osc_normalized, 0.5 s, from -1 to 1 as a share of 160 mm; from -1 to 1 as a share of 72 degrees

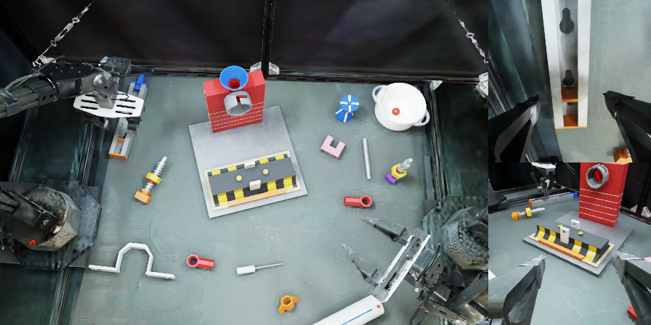R -22 -186 162, 60 80 -6, 80 -60 3, 60. L 235 344 50, 1 0 -100, -11 -99 0, 59. Camera -180 24 943, 36 2 -93, 5 -100 0

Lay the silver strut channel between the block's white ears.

[0.000, 0.000, 0.000, 0.000, 0.000, 0.000, -1.00, -0.005, 0.007, -0.088, 0.003, 0.002, -0.006, -1.00]
